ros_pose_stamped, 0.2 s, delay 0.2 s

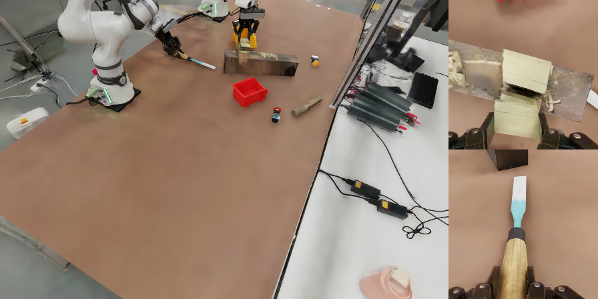R 65 -79 25, 71 7 -70, 11 -99 1, 33. L 404 39 171, 4 -8 -100, -74 -67 3, 49. Camera 848 -1162 870, -23 56 -80, 89 45 6
right_pose: {position: {x: 0.0651, y: -0.0790, z: 0.0247}, orientation: {x: -0.920, y: -0.052, z: -0.389, w: 0.017}}
right_gripper: {position: 0.0330}
left_pose: {position: {x: 0.4041, y: 0.0393, z: 0.1706}, orientation: {x: 0.914, y: -0.403, z: 0.037, w: 0.030}}
left_gripper: {position: 0.0491}

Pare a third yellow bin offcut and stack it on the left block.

right_pose: {position: {x: 0.0653, y: -0.0793, z: 0.0244}, orientation: {x: -0.919, y: -0.052, z: -0.390, w: 0.018}}
right_gripper: {position: 0.0004}
left_pose: {position: {x: 0.4052, y: 0.0391, z: 0.1651}, orientation: {x: 0.899, y: -0.436, z: 0.033, w: 0.038}}
left_gripper: {position: 0.0091}
